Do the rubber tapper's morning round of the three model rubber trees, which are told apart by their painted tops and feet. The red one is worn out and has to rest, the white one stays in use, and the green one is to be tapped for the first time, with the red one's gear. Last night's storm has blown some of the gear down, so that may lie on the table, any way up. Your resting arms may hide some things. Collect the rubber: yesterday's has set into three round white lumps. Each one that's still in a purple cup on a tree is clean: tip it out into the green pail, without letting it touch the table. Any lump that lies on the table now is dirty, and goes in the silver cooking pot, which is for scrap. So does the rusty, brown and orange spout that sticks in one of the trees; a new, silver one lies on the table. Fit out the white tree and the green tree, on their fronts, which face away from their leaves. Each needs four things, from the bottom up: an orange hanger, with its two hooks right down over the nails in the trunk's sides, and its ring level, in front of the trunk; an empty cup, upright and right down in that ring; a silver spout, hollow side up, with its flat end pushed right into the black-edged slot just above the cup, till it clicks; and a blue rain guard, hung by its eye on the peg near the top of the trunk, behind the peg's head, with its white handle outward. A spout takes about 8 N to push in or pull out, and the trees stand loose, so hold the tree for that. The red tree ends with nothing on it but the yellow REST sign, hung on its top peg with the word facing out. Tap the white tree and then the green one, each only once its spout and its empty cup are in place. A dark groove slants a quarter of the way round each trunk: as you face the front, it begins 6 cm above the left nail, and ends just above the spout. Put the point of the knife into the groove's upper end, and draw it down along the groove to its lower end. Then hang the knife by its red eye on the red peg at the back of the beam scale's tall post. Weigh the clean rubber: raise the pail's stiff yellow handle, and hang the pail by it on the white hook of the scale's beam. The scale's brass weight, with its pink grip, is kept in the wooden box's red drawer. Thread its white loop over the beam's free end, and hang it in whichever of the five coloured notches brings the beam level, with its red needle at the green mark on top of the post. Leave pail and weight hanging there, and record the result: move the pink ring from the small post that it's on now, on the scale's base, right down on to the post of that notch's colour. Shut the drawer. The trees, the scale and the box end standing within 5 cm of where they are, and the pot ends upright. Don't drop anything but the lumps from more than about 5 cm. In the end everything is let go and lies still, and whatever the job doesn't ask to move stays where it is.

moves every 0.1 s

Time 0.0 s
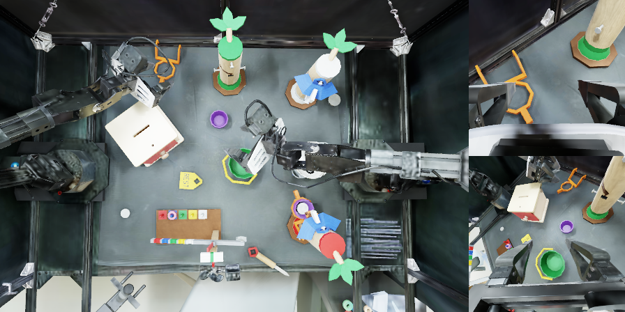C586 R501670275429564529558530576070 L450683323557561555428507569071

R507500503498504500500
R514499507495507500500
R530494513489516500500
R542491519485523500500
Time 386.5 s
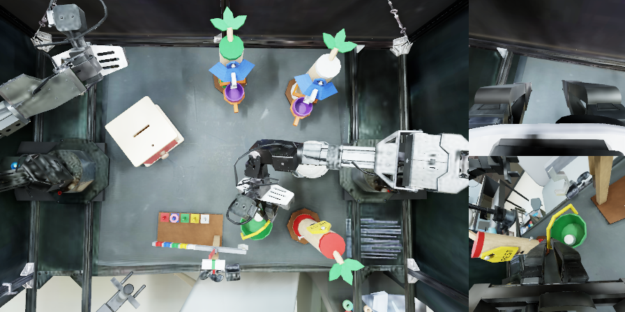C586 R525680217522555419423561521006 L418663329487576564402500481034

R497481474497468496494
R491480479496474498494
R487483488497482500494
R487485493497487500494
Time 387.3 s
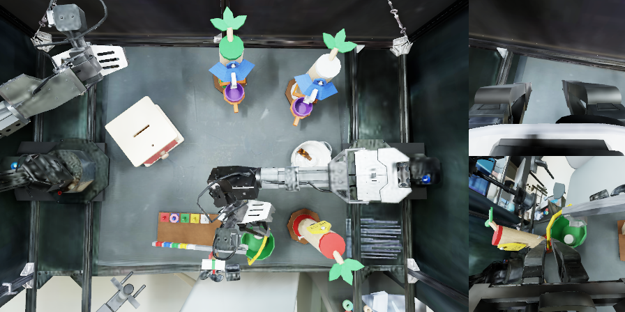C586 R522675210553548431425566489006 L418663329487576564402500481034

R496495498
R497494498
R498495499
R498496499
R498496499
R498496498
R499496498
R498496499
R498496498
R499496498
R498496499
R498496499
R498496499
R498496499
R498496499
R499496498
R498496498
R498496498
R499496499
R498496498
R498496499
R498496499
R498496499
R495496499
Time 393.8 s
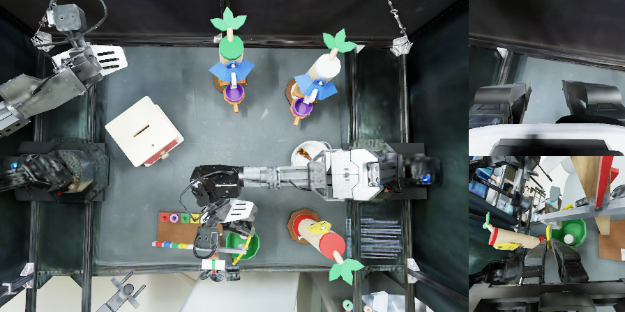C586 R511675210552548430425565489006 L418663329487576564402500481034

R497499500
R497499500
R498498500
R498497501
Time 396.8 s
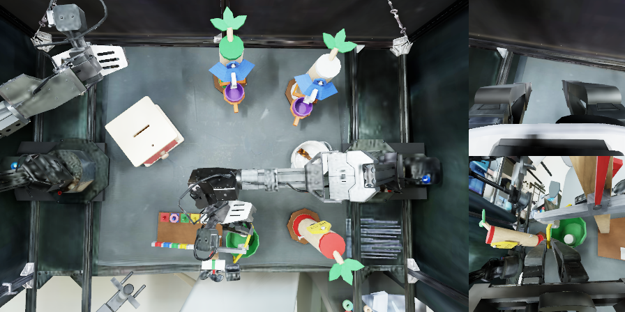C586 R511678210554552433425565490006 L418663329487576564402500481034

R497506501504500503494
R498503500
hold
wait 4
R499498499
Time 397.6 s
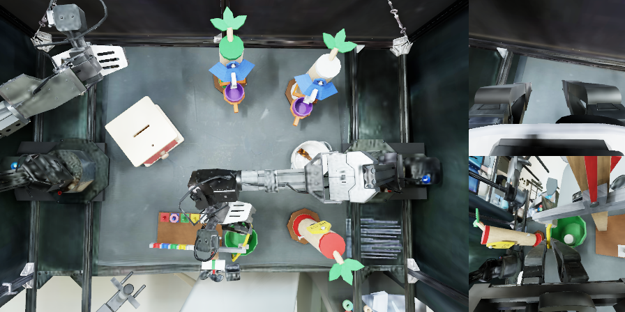C586 R511679210553554435424564492006 L418663329487576564402500481034

hold
R500498500
hold
hold
R500498499
R500498500
hold
hold
R500498499
hold
hold
hold
R500498500
R499498500
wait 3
R500496500500500501518 L501502500
R501494498500500501518 L502506500499500501500
R501495498500500501514 L502505501
R501497500 L501503500
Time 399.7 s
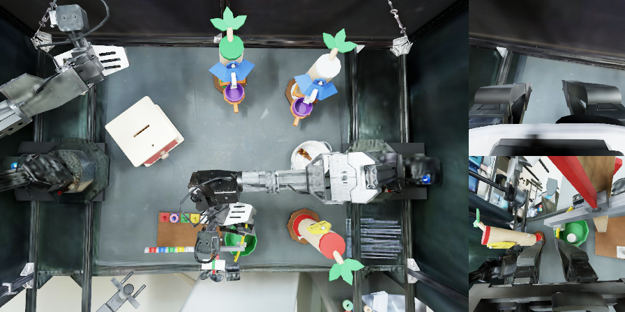C586 R511678210553555435423564491023 L418664329487576563402499481034

R498499502
R496500505
R492497511
R489493515
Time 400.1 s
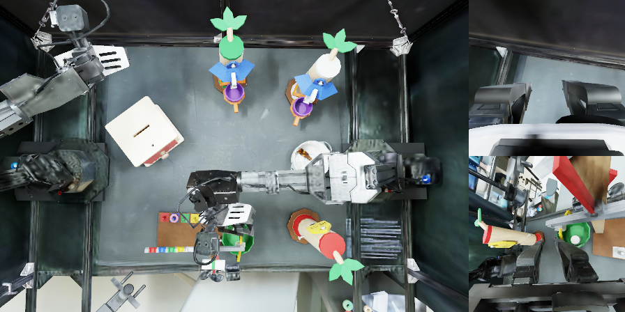C586 R509676210552556435422562490023 L419664329487576563402499481034

R486493520
R485492522501502498500
R486494521500503499500
R487496520499503499500
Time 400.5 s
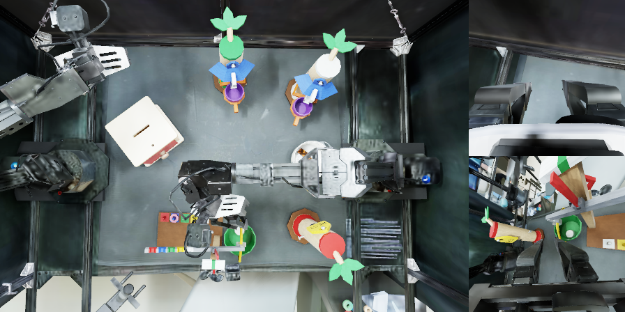C586 R505671216551556435421561491023 L419664329487577563402499481034

R482501524496510508500 L507502494499499499500
R478505528492516515500 L513503487498498498500
R470513540491525523500 L525506469495496497500
R466518547490531527500 L532509455493493497500
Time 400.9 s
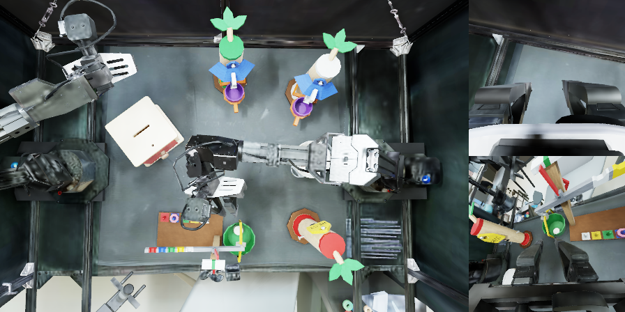C586 R496674225525557421409542501023 L424666322486579559403500476034

R464526552492536527500 L538512439492491497512
R465530553494538525500 L541513429492489497512
R468530552496541522500 L541513423493488497507
R471531552496542520500 L538514421493488498500
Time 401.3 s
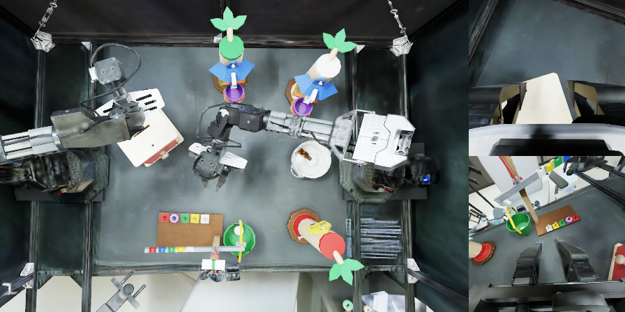C586 R483683242469549418409511541023 L439671297482585550408502462045

R475530554497544516500 L535514421494488499500
R478531555497546512500 L533515420495488499500
R482527553498545508500 L527520426496488499500
R486526549497543505500 L522525433497488500500
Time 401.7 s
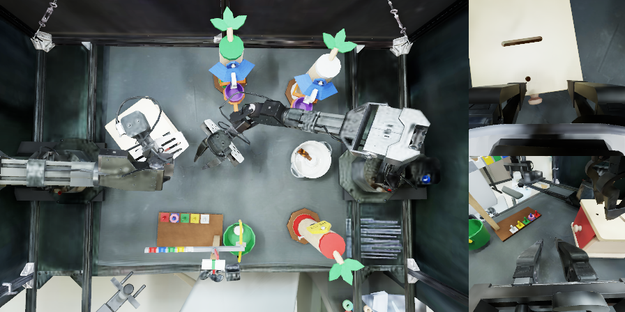C586 R474691260424537446441496581023 L451678270476588542415502448045

R492522540496535502500 L510532453499489502500
R497521531495528499500 L501537470501491504500
R500517521496520498500 L497529487501493503500
R502516514497514497500 L495520496501495502500
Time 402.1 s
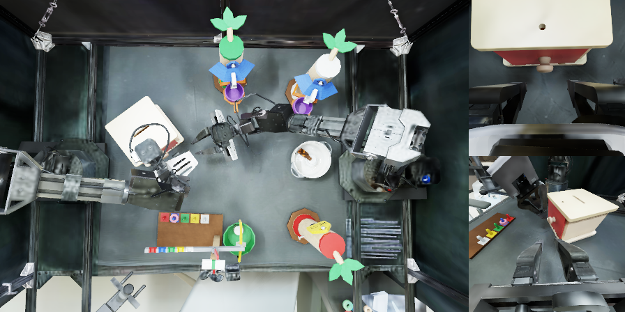C586 R471694271410533472470497595023 L453689260470586540421501439045

R504513507497507497500 L495510499501497501500
R504511503498503497500 L495505500
R505511499498500497500 L495502500
R506512499499500497500 L495501500
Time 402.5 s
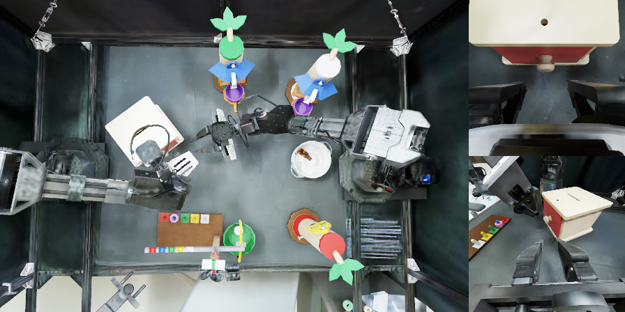C586 R471695273409533476474498596023 L453691260469586540422501438045

R506511499 L496500501
R505510499 L496500500
R505511499498500497500 L496499500
R505511499 L496499500
R505511499 L496500500
R506511499 L495500500
R505511499 L496499500
R506511499 L496500500
R505511499 L495500500
R505510499 L496500500
R505511500 L496499500
R505510499 L496500500
R505511499 L496500500
R505510499 L496499500
R505511499 L495500501
R506511499 L496500500
R506511499 L495500500
R505511498 L495500500
R506511499 L495500500
R505511499 L495500500
R505511498 L496500500
R506512499499500497500 L497500500
R505511499 L498498500
R505511500 L498499500
R506512499498500497500 L495504504
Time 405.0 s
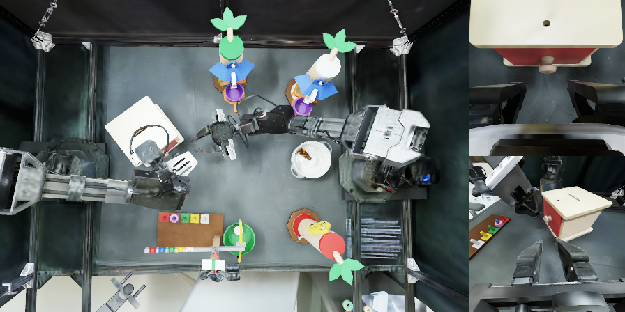C586 R471695273409533476474497596023 L452692260468586540422500438045

R505510499 L493509510
R505510499 L491517513
R506510500 L490521514499498500500
R505511499 L492519512
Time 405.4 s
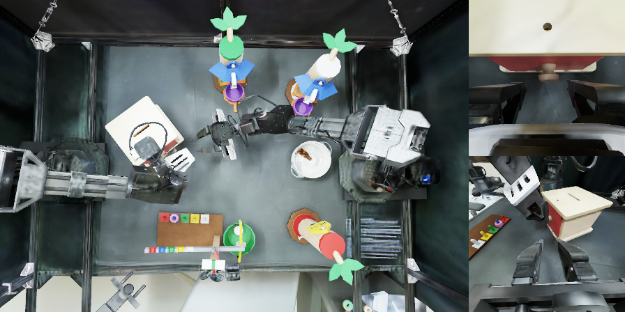C586 R471695273409533476474497596023 L450697263468586540422500438045

R505511499 L496514509500499500500
R505510500 L498507505
R505510499 L497503503
R505511499 L498502503
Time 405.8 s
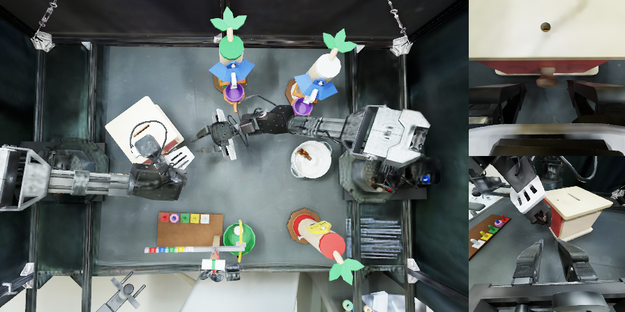C586 R471695273409533476474497596023 L449700264469586540422500438045

R505510499 L498502502
R505511499 L498501502
R505511499 L498501502
R505510499 L498500502
R505511500 L498500502
R505510499 L498500502
R505510499 L498501502
R505511500 L498500502
R506511499 L498501502
R506511499 L499500502
R505510499 L498501502
R505510499 L499500502
R506511499 L499500502
R505511499 L499500502
R505511499 L499500502
R505511499498500497500 L498500502
R505510498 L499500502
R505510499
R505511499
R505511499
R505510499
R505511500
R505510499
R505509500 L500500500500500500470
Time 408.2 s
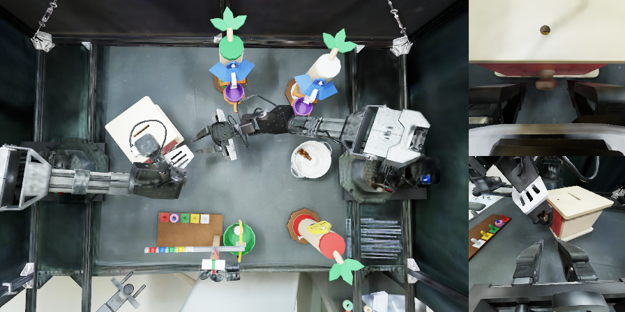C586 R471695272409533476473498596023 L449700265468586540422500437040

R505510499 L501500499500501499470
R504509499 L501501500500501500481
R504509499 L501500499500501500493
R504510500 L500500499500501500493
R504509500 L501500499500500500493
R504509500 L506500492
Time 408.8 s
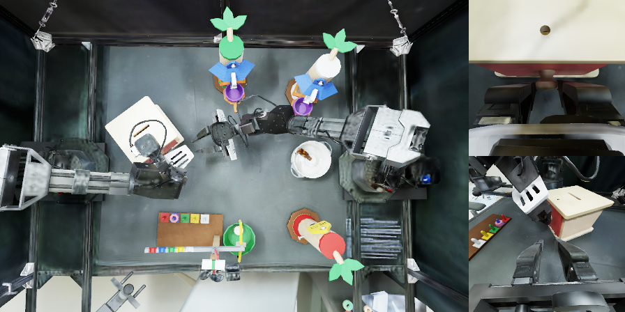C586 R471695272409533476473498596023 L449700265468586540422500437023

R504509500 L511500486499501499490
R504509500 L518500476
R503508500 L523500469
R502506499 L526499466
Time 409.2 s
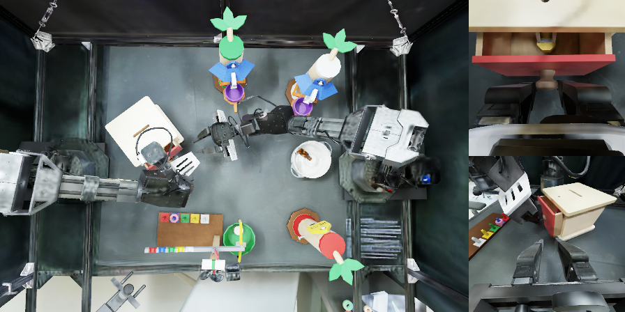C586 R472696272409534475473499596023 L454700259468586540422500437023

R502503500 L526499465
R502503500 L524499468
R501503501 L522499470
L518498476
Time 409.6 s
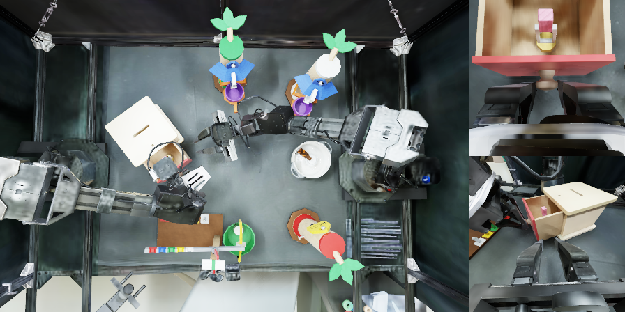C586 R472697272410535475473499596023 L461700250468586540422500437023

L514499480
L510500486
L508500489500501500490
L505501491
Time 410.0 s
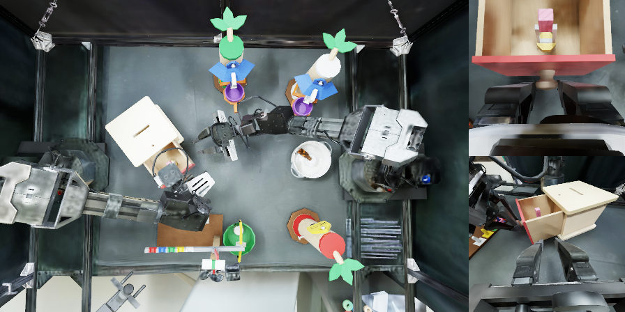C586 R472697272410535475473499596023 L463700247467585540422500437023

L505499493
L504499495
L503499495
L504499494
L503499495
L503499495
L503499495
L503499495
L504499495
L504499495
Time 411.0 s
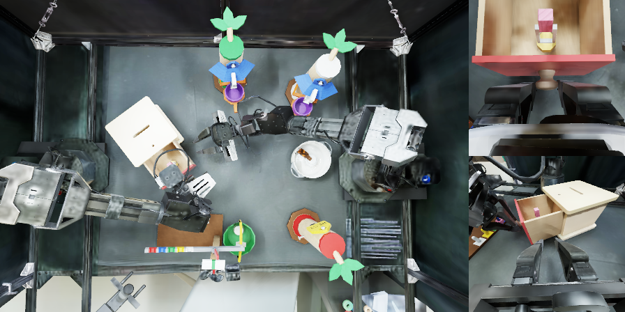C586 R472697272410535475473500596023 L464700246467585540422500437023

L503499495
L502499496
L502499496
L502499496
L502499496
L502499496
L502500497
L502499497
L501499497
L502499497
L502499497
L502500498
L501500498
L502499497
L501499499500500499520
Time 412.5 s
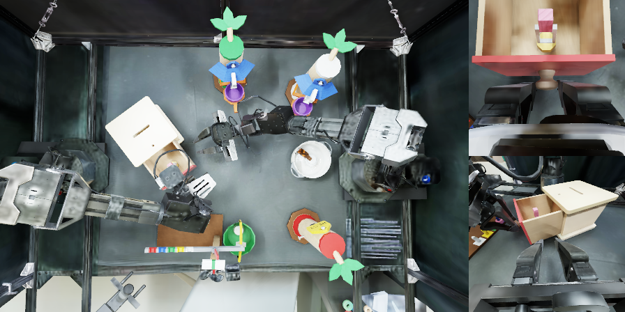C586 R472697272410535475473500596023 L464700246467586540422500437025

L501499501500501500520
L501499500500500500514
hold
L503496498499501499500
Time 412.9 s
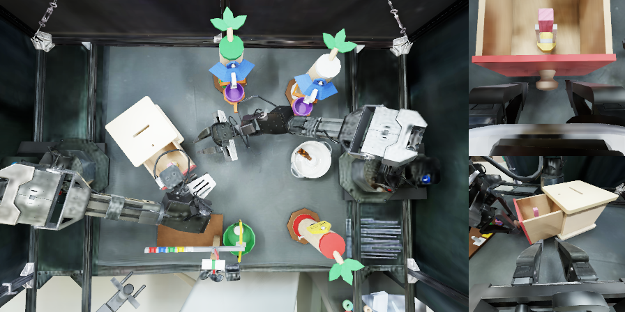C586 R472697272410535475473500596023 L464700246467585540422500437041

L504493497
L507483492
L510472488499501498500
L507461490496501495500
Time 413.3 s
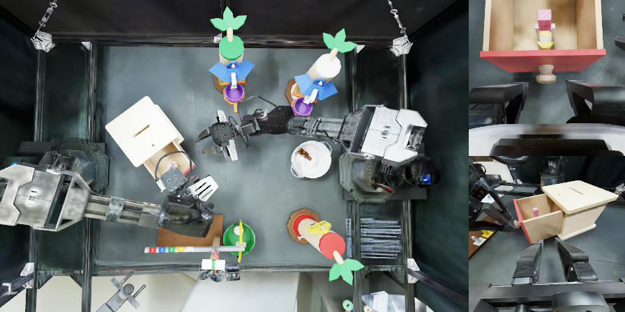C586 R472697272410535475473500596023 L466695244467586540422499438041

L503453495492501491500
L492455512491501491491
L484460526492501492491
L478482534494500495494
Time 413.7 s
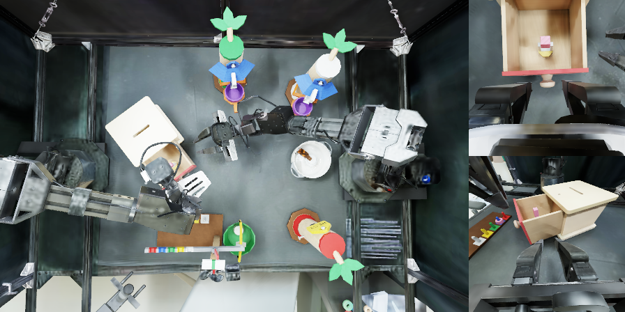C586 R472697272410535475473500596023 L462682248476592532420501440033

L476498534495500497500
L483507523496501498500
L490509513497502499500
L495506505
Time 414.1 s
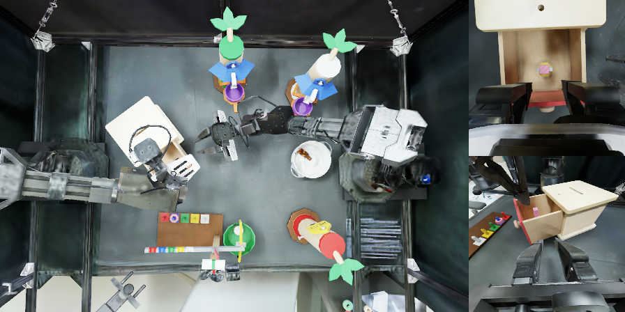C586 R472697272410535475473500596023 L458683255479593529419500441033

L497503502
L498500502
L499499502
L498499502
L498499502
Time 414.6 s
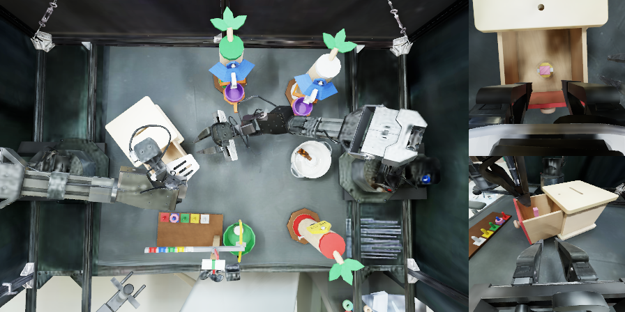C586 R472697272410535475473500596023 L457684255479593529419500441033

L499499502
hold
L500499502
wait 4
L497509503500499500500
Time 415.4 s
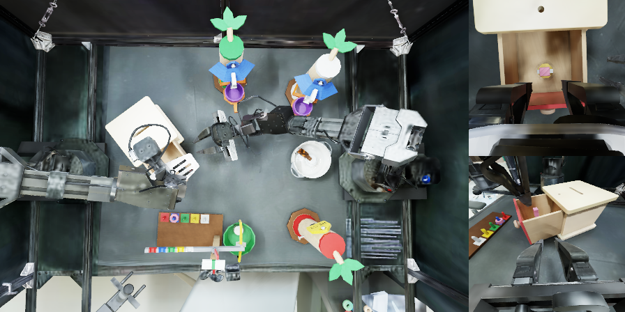C586 R472697272410535475473500596023 L457684255479593528419500441033

L495518505501498501500
L494524507
L492528508501497501500
L494523506
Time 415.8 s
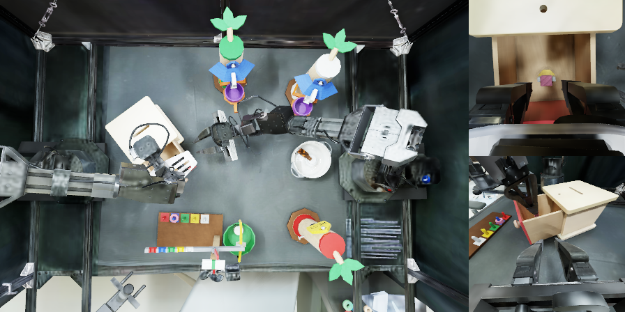C586 R472697272410535475473500596023 L455691257479594528420500440033

L497518505500499500500
L498511503
L499507502
L498504501
